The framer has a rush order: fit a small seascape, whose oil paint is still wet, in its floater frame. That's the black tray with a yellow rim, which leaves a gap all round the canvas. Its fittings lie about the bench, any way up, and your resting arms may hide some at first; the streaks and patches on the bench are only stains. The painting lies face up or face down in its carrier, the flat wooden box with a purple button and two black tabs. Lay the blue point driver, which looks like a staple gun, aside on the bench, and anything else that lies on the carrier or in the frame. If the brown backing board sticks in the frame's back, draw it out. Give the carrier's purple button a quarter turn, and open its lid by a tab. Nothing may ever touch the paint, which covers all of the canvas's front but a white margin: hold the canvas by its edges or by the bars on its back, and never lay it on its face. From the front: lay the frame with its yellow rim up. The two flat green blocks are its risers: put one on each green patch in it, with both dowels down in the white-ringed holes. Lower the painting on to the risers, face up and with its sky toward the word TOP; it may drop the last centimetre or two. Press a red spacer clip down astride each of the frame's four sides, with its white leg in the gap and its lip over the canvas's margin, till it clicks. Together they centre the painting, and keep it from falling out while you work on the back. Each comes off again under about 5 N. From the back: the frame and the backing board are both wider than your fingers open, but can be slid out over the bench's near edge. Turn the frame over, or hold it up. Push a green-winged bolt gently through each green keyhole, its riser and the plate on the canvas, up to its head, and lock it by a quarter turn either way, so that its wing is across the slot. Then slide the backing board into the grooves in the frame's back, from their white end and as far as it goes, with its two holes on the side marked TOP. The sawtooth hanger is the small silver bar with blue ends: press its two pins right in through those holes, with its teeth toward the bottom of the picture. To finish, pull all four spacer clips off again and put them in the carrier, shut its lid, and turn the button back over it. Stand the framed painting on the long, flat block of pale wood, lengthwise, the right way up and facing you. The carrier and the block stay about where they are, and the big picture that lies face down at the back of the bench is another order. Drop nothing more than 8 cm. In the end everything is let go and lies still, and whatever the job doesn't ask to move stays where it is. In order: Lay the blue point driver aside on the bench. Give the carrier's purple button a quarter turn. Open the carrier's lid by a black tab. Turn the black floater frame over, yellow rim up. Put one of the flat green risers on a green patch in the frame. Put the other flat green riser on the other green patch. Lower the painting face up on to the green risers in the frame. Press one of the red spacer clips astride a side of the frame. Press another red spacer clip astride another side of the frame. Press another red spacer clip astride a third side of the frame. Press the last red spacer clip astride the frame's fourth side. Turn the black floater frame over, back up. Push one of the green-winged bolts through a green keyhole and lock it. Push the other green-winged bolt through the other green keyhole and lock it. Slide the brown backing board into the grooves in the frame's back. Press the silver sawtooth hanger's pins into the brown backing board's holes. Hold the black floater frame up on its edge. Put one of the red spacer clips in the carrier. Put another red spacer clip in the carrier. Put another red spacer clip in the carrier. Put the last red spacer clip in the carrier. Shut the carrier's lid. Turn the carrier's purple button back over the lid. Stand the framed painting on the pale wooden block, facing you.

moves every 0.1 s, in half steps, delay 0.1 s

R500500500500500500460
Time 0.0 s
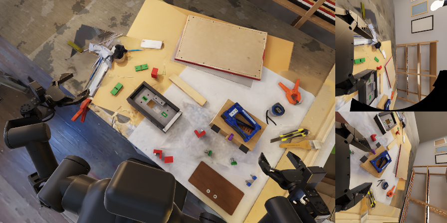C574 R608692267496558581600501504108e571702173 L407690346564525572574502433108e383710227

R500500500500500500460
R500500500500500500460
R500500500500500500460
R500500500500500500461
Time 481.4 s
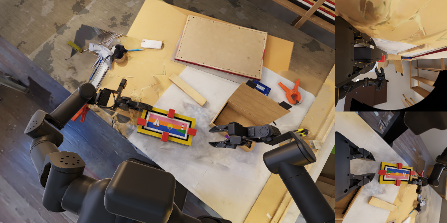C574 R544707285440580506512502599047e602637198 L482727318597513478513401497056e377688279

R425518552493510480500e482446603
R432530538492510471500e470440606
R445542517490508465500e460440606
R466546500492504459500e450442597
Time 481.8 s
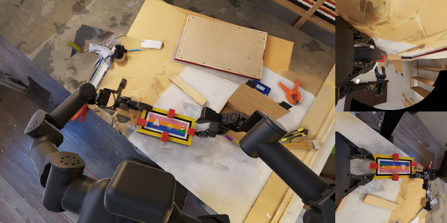C574 R531713294457590506523504597047e597627218 L482727318597513478513401497056e377688279

R485542489495502458500e447448585
R499534484494500462500e448458569
R507524484498498468500e457468552
R507512490499496480500e472480528
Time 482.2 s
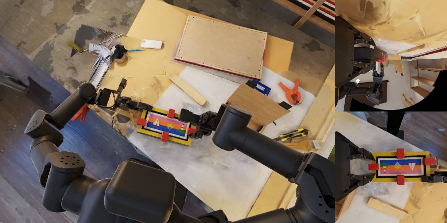C574 R530720292483598504525500597047e588618232 L482727318597513478513401497056e377688279

R500504494498498492500e489492511
hold
hold
hold
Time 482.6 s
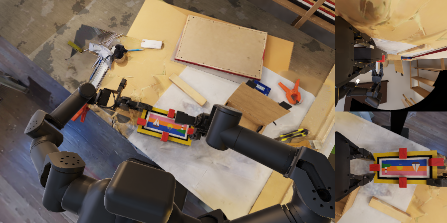C574 R531721291486599503525500597047e585617235 L482727318597513478513401497056e377688279

hold
R500504500
R500508498
R500510498
R500512498
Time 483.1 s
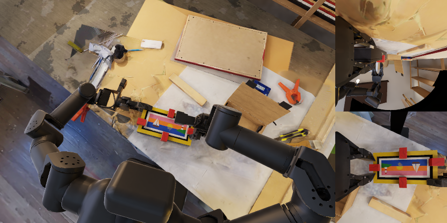C574 R530721291486599504525500597047e585617235 L482727318597513478513401497056e377688279

R500512498
R500510498
R500508500
R500508500
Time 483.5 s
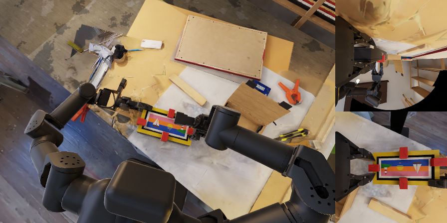C574 R530723291486599503525500597047e585618236 L482727318597513478513401497056e377688279

R500508500
R500510498
R500510498
R500510498
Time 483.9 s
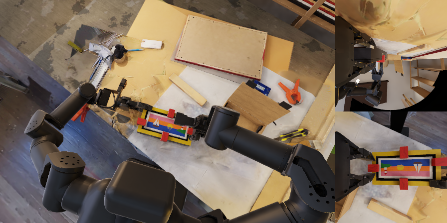C574 R530725290487599503525500597047e585619236 L482727318597513478513401497056e377688279

R500508500
R500508498
R500508500
R500506500500498502460
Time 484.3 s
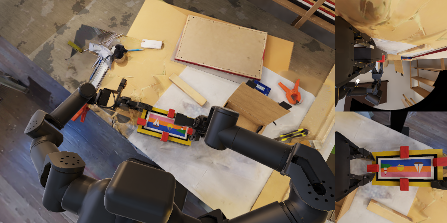C574 R530726290487599503525500597047e586619237 L482727318597514478513401497056e377688279

R500504500500498502460
R502502498500500500464
R502502498500500500472
R502502498500500500472
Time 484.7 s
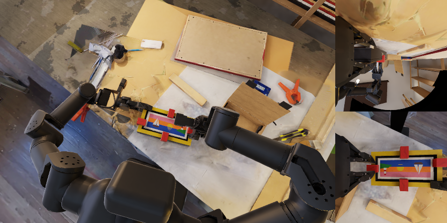C574 R530726290486599503524500597029e586620236 L482727318597514478513401497056e377688279

R502502498500500500472
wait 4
R502492498
R504484498
R508464498
R510450501
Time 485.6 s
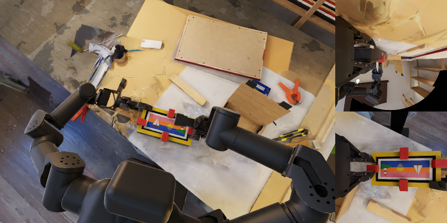C574 R530724289485599503523501597029e586617234 L482727318597514478513401497056e377688279

R510418505
R504390504
R501424510
R499472510
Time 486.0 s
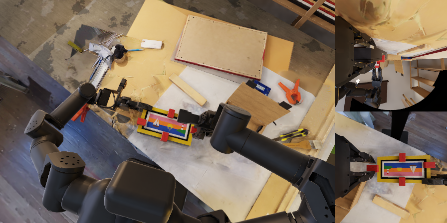C574 R532709289486599503524501597029e586612229 L482727318597514478513401497056e377688279

R498496500
R498496500
R498496500
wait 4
R521502513500506500490e502502498
R586510539500520498490e511506485
R673524556498534494490e524514469
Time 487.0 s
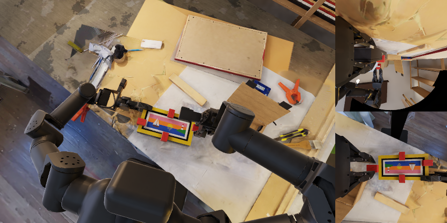C574 R539708293486599504529500596029e588612226 L482727318597514478513401497056e377688279

R742536541495544488490e531522458
R770544502491546483490e531524454
R744542469491538485490e527520458
R665528462493524490490e516514471
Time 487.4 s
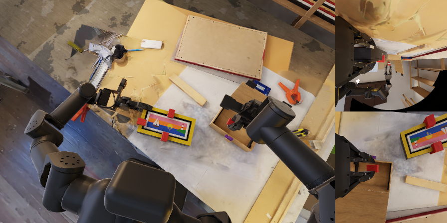C574 R589716296497600502555500584029e592615220 L482727318597514478513401497056e377688279

R569512478496510494490e507506488
R514502497
hold
hold
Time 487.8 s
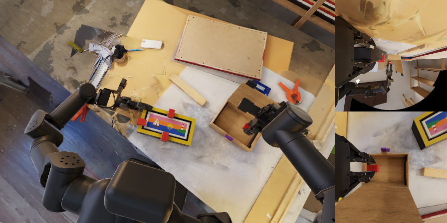C574 R597717293500600500558500581029e594616217 L482727318597514478513401497056e377688279

hold
R502512500
R502522500
R500528498
R498524500
R498522500
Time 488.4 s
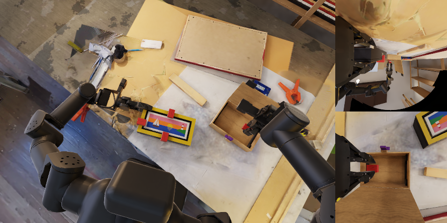C574 R598721293500600500558499581029e594618218 L482727318597514478513401497056e377688279

R498514500
R498514500
R498514502
R498516502
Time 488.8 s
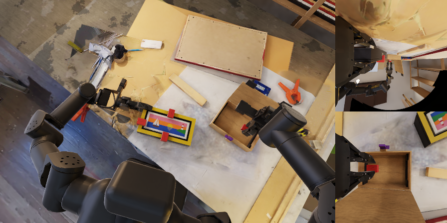C574 R598724293500600500558500581029e595619219 L482727318597514478513401497056e377688279

R498514502
R496512500
R496510502
R498510502
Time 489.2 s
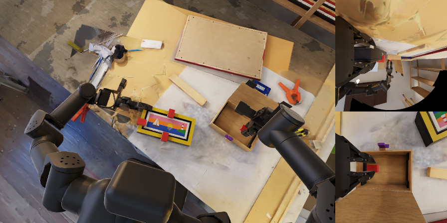C574 R598727293500600500558500581029e595620219 L482727318597514478513401497056e377688279

R498510502
R498508502
R498508502
R498508502
